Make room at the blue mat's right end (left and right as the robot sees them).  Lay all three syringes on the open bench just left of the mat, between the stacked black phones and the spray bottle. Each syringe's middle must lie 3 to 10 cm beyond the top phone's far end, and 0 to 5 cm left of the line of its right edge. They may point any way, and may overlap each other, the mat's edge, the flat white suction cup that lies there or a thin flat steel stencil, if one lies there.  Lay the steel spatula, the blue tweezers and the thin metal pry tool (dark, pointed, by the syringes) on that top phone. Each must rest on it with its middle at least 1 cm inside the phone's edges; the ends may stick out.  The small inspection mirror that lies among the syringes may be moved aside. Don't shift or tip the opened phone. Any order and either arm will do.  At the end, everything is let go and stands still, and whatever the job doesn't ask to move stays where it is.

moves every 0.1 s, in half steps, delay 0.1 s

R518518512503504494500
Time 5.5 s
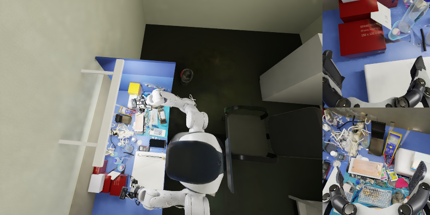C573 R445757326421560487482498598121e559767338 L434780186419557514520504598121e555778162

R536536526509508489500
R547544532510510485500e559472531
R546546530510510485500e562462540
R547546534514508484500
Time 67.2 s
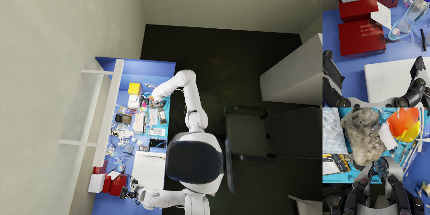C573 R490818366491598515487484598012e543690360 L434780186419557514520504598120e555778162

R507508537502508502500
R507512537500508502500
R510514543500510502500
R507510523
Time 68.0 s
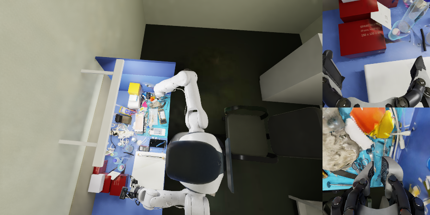C573 R492822378490598517495482598012e546695362 L434780186419557514520504598120e555778162

R501508510
R503508510500502500500
R503510508498502500500
R501508508500502502500
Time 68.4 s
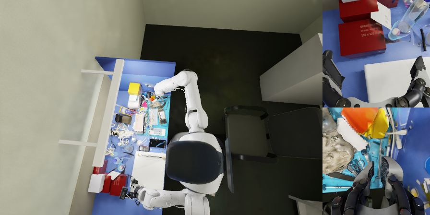C573 R492823380491598517497482598012e547697362 L434780186419557514520504598120e555778162

R501508510500504502500
R503506504
hold
hold
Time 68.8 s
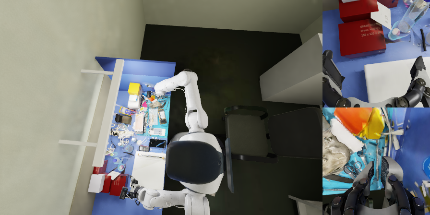C573 R493824382490598518499482598012e547698363 L434780186419557514520504598120e555778162

hold
R500512498
R500520500498500500500
R503522504496498499500
R503518504
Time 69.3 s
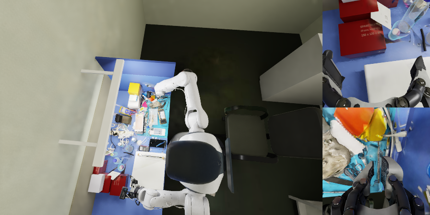C573 R492827381490598516498484599012e547700363 L434780186419557514520504598120e555778162

R501514504
R500514502
R500514502
R500510502
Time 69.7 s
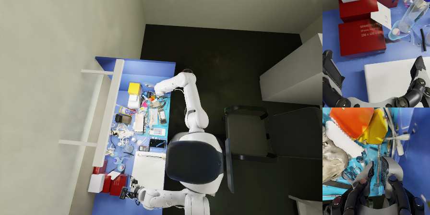C573 R492830382490598516498484599012e545702363 L434780186419557514520504598120e555778162

R500508500
R498508500
R498506502
R500500500
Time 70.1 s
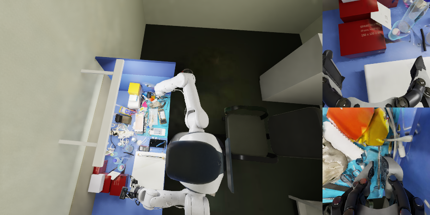C573 R492831382490598516498484599012e545703363 L434780186419557514520504598120e555778162

R500500500
hold
hold
R500500502
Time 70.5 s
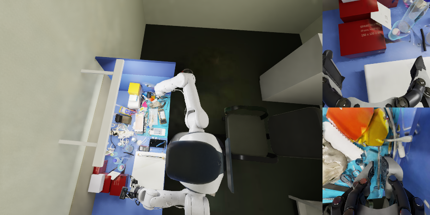C573 R492831382490598516498484599012e545703363 L434780186419557514520504598120e555778162

R501500504
R501500504500500500488
R500500502500500500488
R500500500500500500495
hold
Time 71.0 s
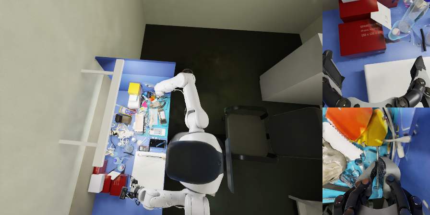C573 R492831382490598516498484599003e546703363 L434780186419557514520504598120e555778162

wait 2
R520498499
R538496499
R546492494
R535488493
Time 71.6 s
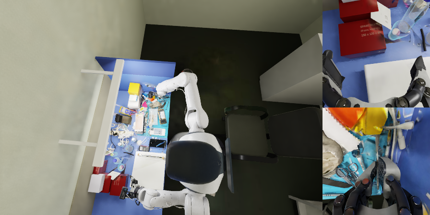C573 R499830382491598516498484599003e549701363 L434780186419557514520504598120e555778162

R522488495
R507470491
R498450486
R495460491
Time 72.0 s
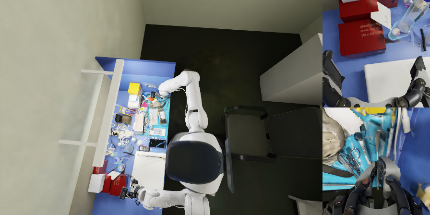C573 R502825380491598515498485599003e550696363 L434780186419557514520504598120e555778162

R494482501
hold
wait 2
R497482476500496500498
R494466452498494500498
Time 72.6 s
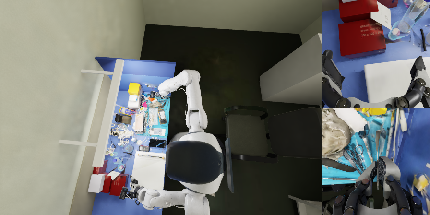C573 R502822378491598516497484599003e550691361 L434780186419557514520504598120e555778162

R489464435498490500498
R489470433498490500498
R490478427498490500498
R488480427498490500498
